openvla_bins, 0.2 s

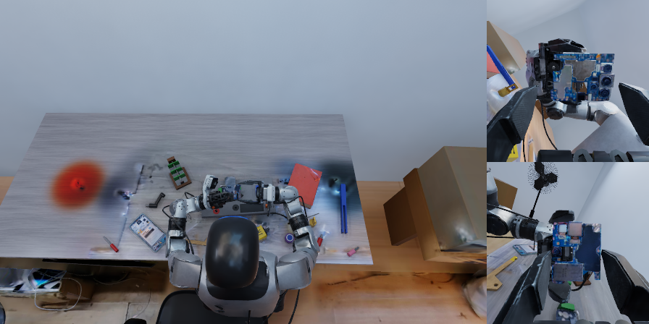R -11 103 923, -99 -6 -16, 4 -100 8, 49. L -26 115 926, 91 -25 -33, -36 -10 -93, 82. Camera 1049, -2 -50 -87

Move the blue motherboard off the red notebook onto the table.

128 128 128 128 128 128 18 128 128 128 128 128 128 255
